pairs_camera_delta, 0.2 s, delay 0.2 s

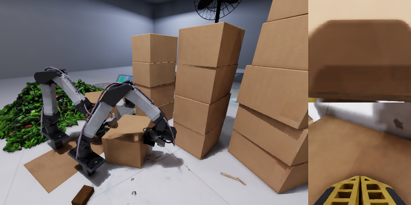R -45 230 780, -33 49 81, -21 80 -56, 0. L -272 204 828, 63 75 17, -19 36 -91, 94. Camera 615, 0 -93 -36

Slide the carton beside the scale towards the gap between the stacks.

R: position x=-21 y=-15 z=+14 rotation rx=+1.8 ry=-1.1 rz=+8.9 | L: position x=+31 y=-26 z=-9 rotation rx=-0.5 ry=+4.6 rz=-1.2
